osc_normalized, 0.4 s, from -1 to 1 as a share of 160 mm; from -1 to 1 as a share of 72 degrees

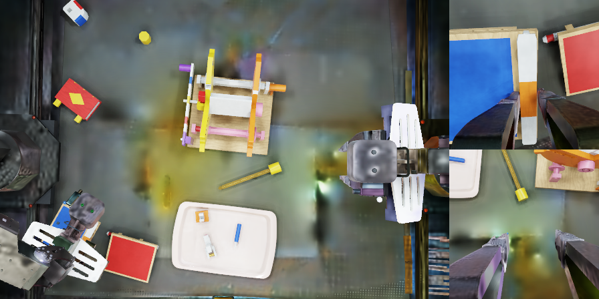R 0 -184 278, -1 51 -86, 100 2 0, 36. L -169 289 81, -2 3 -100, -47 -88 -2, 13. Camera -6 -4 846, 4 1 -100, 1 -100 -1

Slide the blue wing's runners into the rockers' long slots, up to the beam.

[-0.010, 0.007, 0.000, 0.001, 0.000, 0.000, -0.16, 0.010, -0.611, 0.360, 0.039, 0.112, -0.222, 1.00]
